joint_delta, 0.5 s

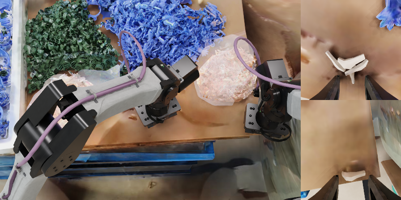R joints 8 93 44 -42 0 19, 236 -275 18, -1 0 -100, -18 -98 0, 33. L joints -50 129 94 -56 0 -77, 268 -11 14, -1 1 -100, 45 -89 -1, 29. Camera -3 1 854, 36 0 -93, 1 -100 0

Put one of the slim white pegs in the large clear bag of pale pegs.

R500490510480500500499 L500491511481500500471
